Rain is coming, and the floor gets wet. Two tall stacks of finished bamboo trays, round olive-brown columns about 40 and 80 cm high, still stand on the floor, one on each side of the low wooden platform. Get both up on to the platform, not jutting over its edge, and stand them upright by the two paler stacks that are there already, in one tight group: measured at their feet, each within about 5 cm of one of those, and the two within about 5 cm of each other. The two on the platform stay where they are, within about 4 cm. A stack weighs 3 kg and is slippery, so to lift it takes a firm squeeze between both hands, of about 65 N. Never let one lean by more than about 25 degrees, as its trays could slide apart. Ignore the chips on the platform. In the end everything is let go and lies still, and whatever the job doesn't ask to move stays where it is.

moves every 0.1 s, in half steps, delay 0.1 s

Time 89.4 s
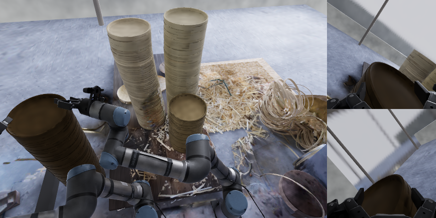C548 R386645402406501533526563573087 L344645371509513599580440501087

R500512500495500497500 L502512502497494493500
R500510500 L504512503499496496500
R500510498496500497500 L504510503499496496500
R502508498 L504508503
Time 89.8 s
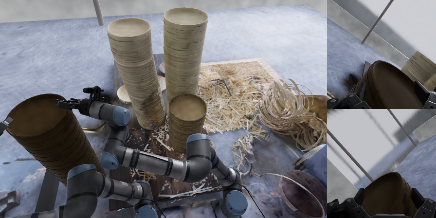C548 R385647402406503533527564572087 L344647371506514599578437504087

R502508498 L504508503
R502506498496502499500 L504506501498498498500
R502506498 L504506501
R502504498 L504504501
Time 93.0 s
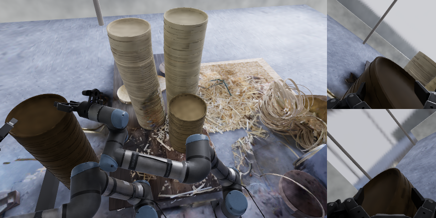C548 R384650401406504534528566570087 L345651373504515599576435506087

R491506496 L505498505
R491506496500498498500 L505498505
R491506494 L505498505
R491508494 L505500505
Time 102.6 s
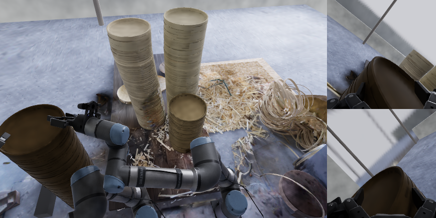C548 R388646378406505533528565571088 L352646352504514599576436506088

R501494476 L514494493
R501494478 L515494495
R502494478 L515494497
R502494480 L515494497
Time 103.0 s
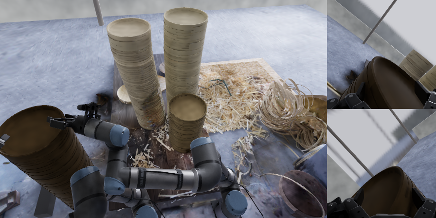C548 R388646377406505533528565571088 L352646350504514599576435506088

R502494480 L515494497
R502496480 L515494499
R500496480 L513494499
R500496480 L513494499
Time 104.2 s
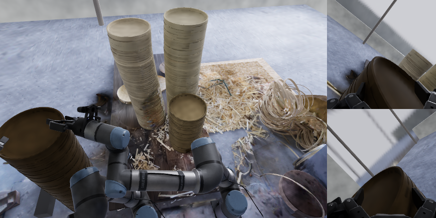C548 R389646374406505533528565571088 L353646348504514599576436506088

R499496485 L512494502
R499496487 L511494504
R499496487 L511494504
R499496487 L511494504
R499496487 L511494504
R499496487 L511494504
R499496487 L511494506
R499496487 L511494506
R498496489 L513494507
R498496489 L511494506
R499496487 L511494506
R499496487 L511494506
R499494487 L511494504
R499494487 L511494504
R499490487 L511492504
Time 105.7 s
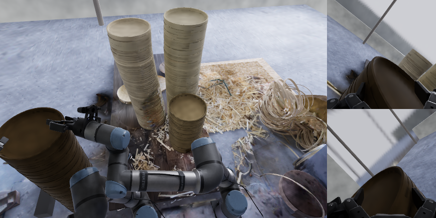C548 R389646374406505533528565571088 L353646347504514599576436506088

R499488487 L511490504
R499486487 L512488502
R499488487 L512486502
R497488487 L512484500
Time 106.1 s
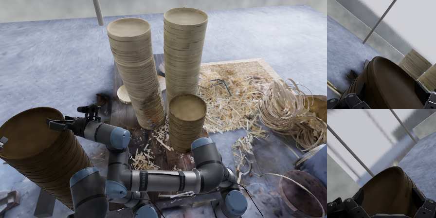C548 R390645373406505533528565571088 L354645347504514599576435506088

R497488487500496502500 L512484500498500502500
R497488485 L513482499
R497488485 L513484499
R497488485500494500500 L513484499
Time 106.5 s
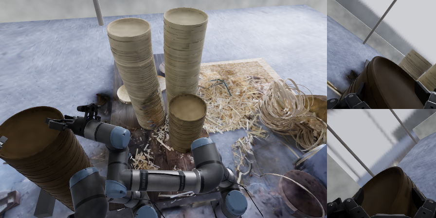C548 R390644373406504533528565571088 L354644347503515599576436507088

R495488485 L511484498
R495486485 L510484500
R495486485 L512484500500500500500
R495486485 L512484500
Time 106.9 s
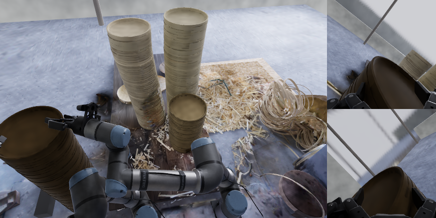C548 R390642373405505532527565571088 L354642346503515599577436507088

R495486487 L512484500
R497486487500496500500 L512482500
R497484487 L512480500
R497486485 L512480500
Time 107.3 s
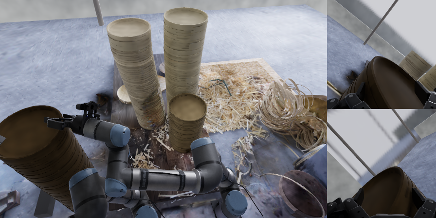C548 R390641372405505532527565571088 L354641345502515599576436508088

R497486485500494502500 L512480500
R497488485 L512482500498500500500
R495488485 L512482500
R495488485 L512484500
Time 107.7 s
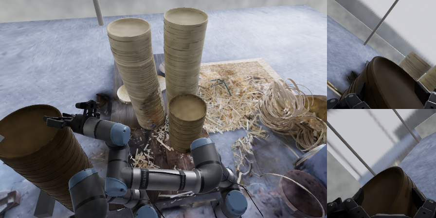C548 R390639372405505531526565571088 L355639345502515599576436508088

R497486485 L512482500
R497486487 L512482500500500500500
R497484487500496500500 L512482500
R495486485 L512482500
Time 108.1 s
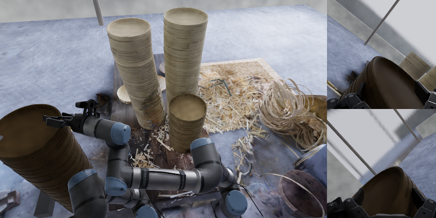C548 R390638372405504530526565571088 L355638344501515599576435509088

R497486487 L512482500
R497486487 L514480501
R497486487500494500500 L512482500500500502500
R497486485 L512482500
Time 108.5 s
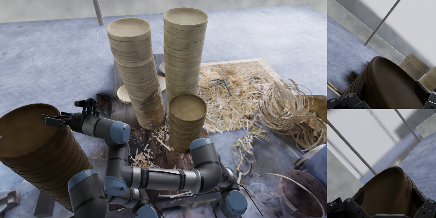C548 R390636371405505530526565572088 L355637344501514599576435509088

R497486485 L512482500
R497486487 L514482503498500502500
R497488487 L514482503
R497488487 L512482500
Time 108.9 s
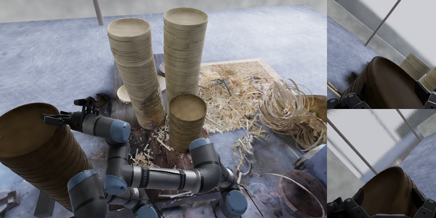C548 R390635371404505529525565572088 L355635343500515599576436509088

R495488487 L512482500
R495488485 L510482500500500500500
R495486485500496500500 L510482500
R495486485 L510484500
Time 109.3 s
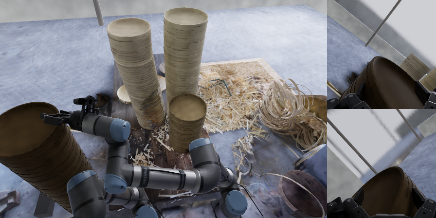C548 R390633371404505529525565572088 L356633343499515599576436510088

R495486485500494500500 L512482500
R495486485 L512482500500500502500
R495486485 L512482500
R495488485 L512484500
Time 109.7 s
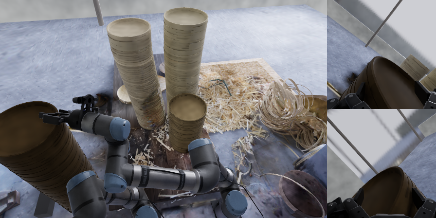C548 R390632370404505528524565572088 L356632342499515599576436510088

R495488485 L512484500498500500500
R495488485 L512484500
R495488485498496502500 L510484500
R495486485 L510484500500500500500
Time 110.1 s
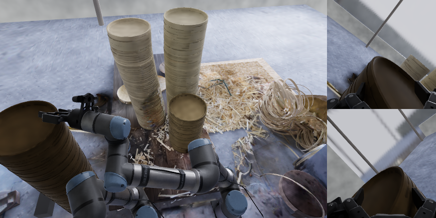C548 R390630370404505527524565572088 L356630341498515599576436511088

R495488485500494502500 L510484500
R495488485 L510486500
R495490485 L512486502
R495492487 L511486504
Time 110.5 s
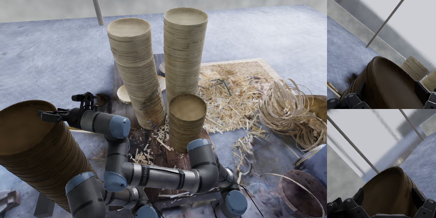C548 R390629369404505526523565572088 L356629341497514599576435511088

R497494487 L511488504
R495496487 L511490504
R495498487 L511492504
R494498489 L511494504
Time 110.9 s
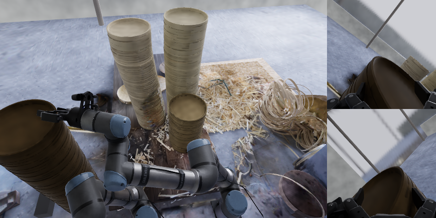C548 R391628369404504526522565573088 L356628340497514599576436512088

R494498489 L511494506
R494498489 L511496506
R494500489 L511496506
R496500489 L511496506
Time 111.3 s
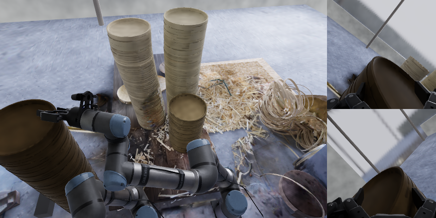C548 R390628369404504526522565573088 L356628340497514599576436512088

R496502489 L511496506
R496500489 L511496506
R496500489 L511496506
R496502489 L511496506
R496502489 L511496506
R496500489 L511496506
R496500489 L511496506
R496500491 L513496509
R498500491 L514496509
R499500494 L516496511
R503500496 L518494514498500502500
R504500499 L521494517
R508500502 L523494519
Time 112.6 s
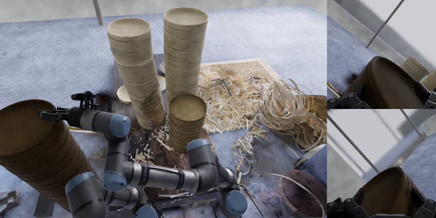C548 R390628369404504526523565573088 L356628340497514599576435512088

R510498502 L524494521
R511496506500496500500 L526492524
R513496509 L527492526
R514496509 L529492526
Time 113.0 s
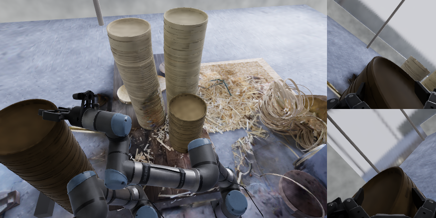C548 R391628371403505526523565573088 L358628342496515599576436512088

R514496509 L529494526
R516496510500496500500 L531494527
R516496510 L531494527
R516496510 L531494529
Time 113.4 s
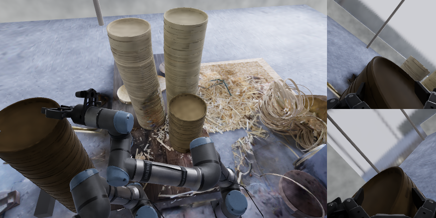C548 R393628373403505525522565573088 L359628344496515599576436512088

R516496510500494502500 L531494529
R516496511 L531494529
R516496511 L531492527
R518496510 L533492527500500502500
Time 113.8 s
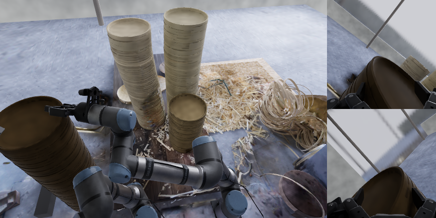C548 R395628375403505524522565573088 L361628346496515599576436512088

R518496510 L533492527
R518496510 L533494527
R518496510500496500500 L533494527
R518496512 L535494528
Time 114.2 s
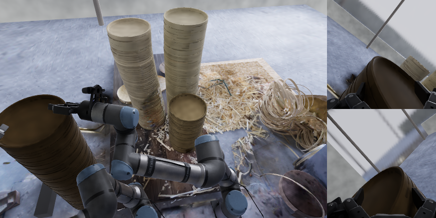C548 R397628377403505524521565573088 L364628348496515599576436513088

R520494512 L535494528
R520494512500494502500 L535494530
R520494510 L535494530
R520494510500494502500 L535494528498500502500
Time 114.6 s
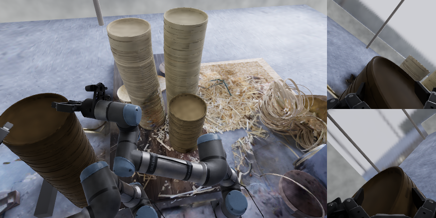C548 R399628379403505523521565573088 L366628350495515599576436513088

R520494510 L535494528
R520496510 L535494528
R520496510 L535494528
R522496511 L537494528
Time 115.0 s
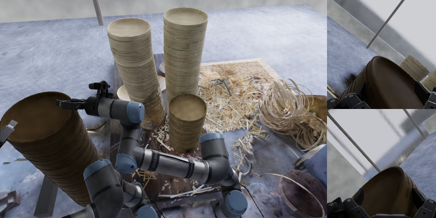C548 R402628382403505522520565573088 L369628352495515599576436514088

R522496511502494500500 L537494528
R522494511 L538494526
R522494511 L538494526500500502500
R523494509 L538494526
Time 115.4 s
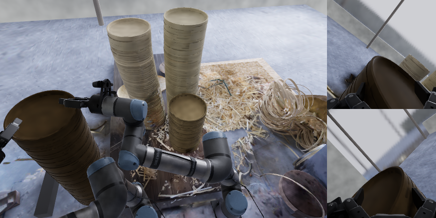C548 R404628384402505521519565574088 L371628354494515599576436514088

R523494509 L538494526
R523496509 L538494526
R523496509500494502500 L538494526
R523496509 L538494526
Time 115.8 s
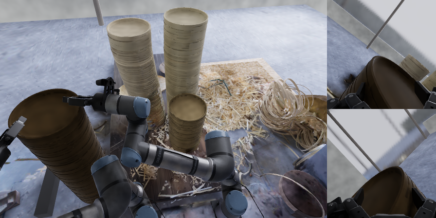C548 R407628387402505521519564574088 L374628356494515599576436514088

R525496509 L538494526
R525494509 L539494527
R525494509 L539494527500500502500
R525494509 L539494527
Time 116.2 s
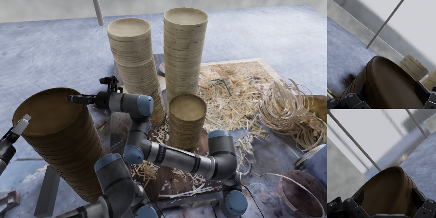C548 R409628389402505519518564574088 L377628358494515599576436514088

R525494509500496502500 L539496527
R525494509 L540496525
R525494507500494502500 L540496525
R525494507 L540494525
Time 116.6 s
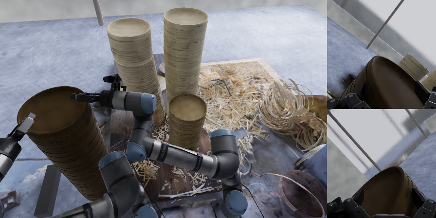C548 R412628391402505519518565574088 L380628360493515599576437515088

R527494508 L540494525
R527494508 L540494525
R527494508502496500500 L542494525
R527494508 L542494525
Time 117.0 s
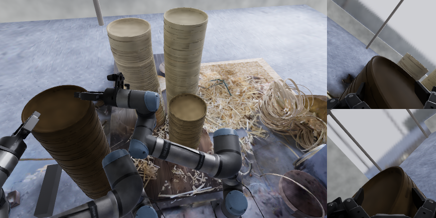C548 R415628393402505518517565574088 L383628362493514599576437515088

R527494508 L542494525498500502500
R527494508502494500500 L542494525
R525496507 L540496525
R525494507 L540496525
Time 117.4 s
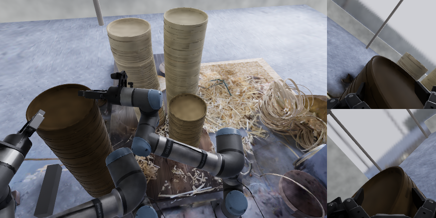C548 R418628395402505518517564575088 L387628364492515599576437515088

R527494508 L540496525
R527494506 L540496525
R527494506 L540494523
R522494502 L535494519
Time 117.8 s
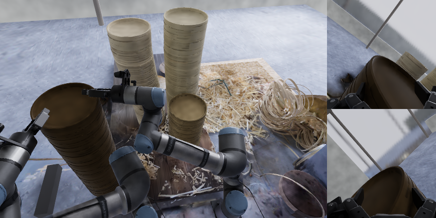C548 R421628397402506517516564575088 L390628366492515599576437516088

R520494502 L533494519
R520494502 L533494519
R516494499 L529496516
R516494499 L531496517
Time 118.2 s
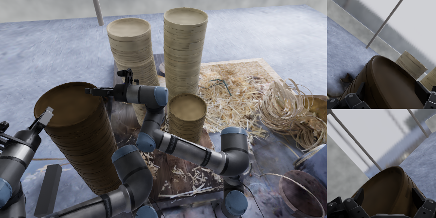C548 R424628399402506517516564575088 L392628367492515599576437516088

R516494499 L529496516
R516494499 L529496516
R515494497 L525496515
R513494497 L525496515
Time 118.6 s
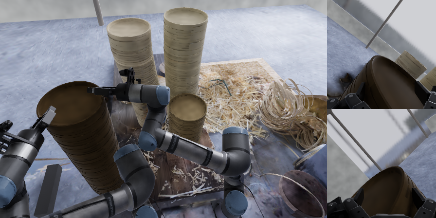C548 R426628400402506517516564575088 L394628368492515599576437516088

R513494497 L526496513
R511494496 L524496513
R511494496 L524496513
R511494494 L524496513
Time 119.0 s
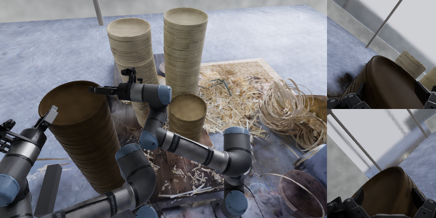C548 R427628400402506517516564575088 L396628369492515599576437516088

R509494494 L522496513
R509494494 L522496513
R509494494 L522494513
R507494493 L520494510
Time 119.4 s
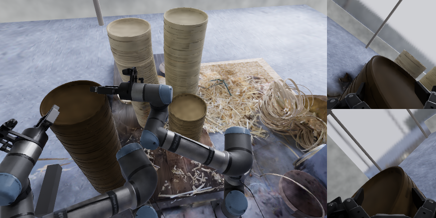C548 R428628401402506517516564575088 L397628370492515599576437516088

R507494493 L520496510
R507494493 L520496510
R507496493 L520496512
R507496493 L520496512
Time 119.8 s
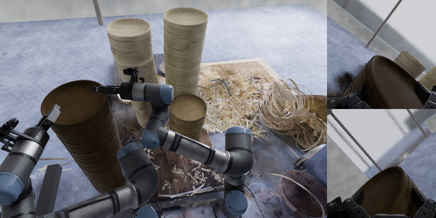C548 R429628401402506517516564575088 L398628370492515599576437516088

R507494493 L520496512
R507494493 L520496512
R506494493 L518496510
R506494493 L518496510
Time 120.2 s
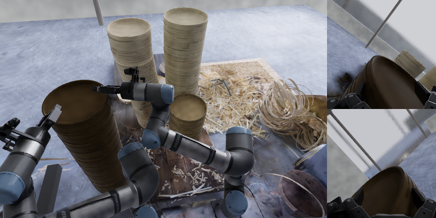C548 R430628402402506517516564575088 L398628370492515599576437516088

R506494493 L518496510
R504494493 L516496510
R504496491 L516496510
R502496490 L515496507
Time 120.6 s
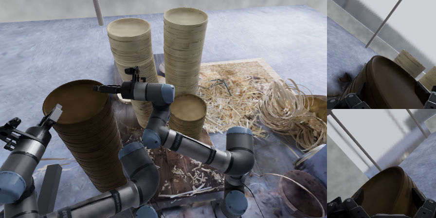C548 R430628402402506517516564575088 L399628371492515599576437516088

R502496490 L515496507
R502494490 L515496507
R500494490 L513496507
R500494490 L513496507
R500494490 L513496507
R500494490 L513496507
R500494490 L513496507
R500494490 L513496507
R500494490 L513496507
R500494490 L513496507
R502494490 L514496509
R502494490 L514496509
R504494493 L516496510
R506494493 L518496510
R509494494 L522496513
R511494496 L524496513
R513494497 L526496513
R515494497 L527496516
R518494500 L529496516500504502500
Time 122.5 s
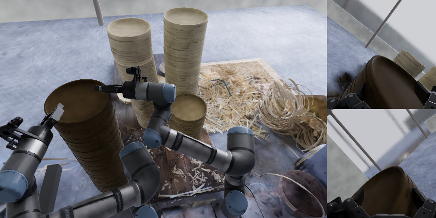C548 R431628403402506517516564575088 L400628371492515599576437516088

R520494500 L531496519
R522492501 L535494519
R524492503 L536494522
R526492503 L538494522
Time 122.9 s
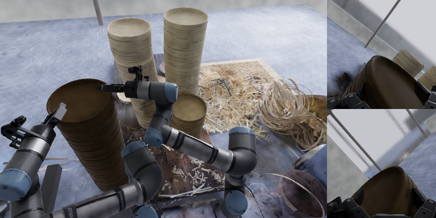C548 R434628404402506516516564575088 L402628373492515599576437516088

R528492504 L540494523
R530492504 L540494523500504502500
R530492504 L540494525
R530492504 L542494525500506502500
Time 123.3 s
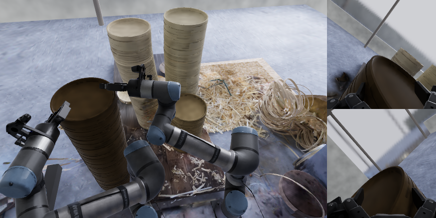C548 R437628406402506517516564575088 L405628374493515599577438515088

R529492506 L542494525
R531492506 L542494525498506502500
R531492506 L542494525498506502500
R532492505502498502500 L542496525498506500500
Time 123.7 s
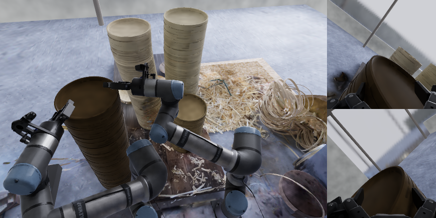C548 R440627407402506517516564575088 L408628376493515599577438514088

R532492505 L542496525
R531492506502500502500 L541496527500506500500
R531494506 L541496527
R531494506 L539496527500506502500
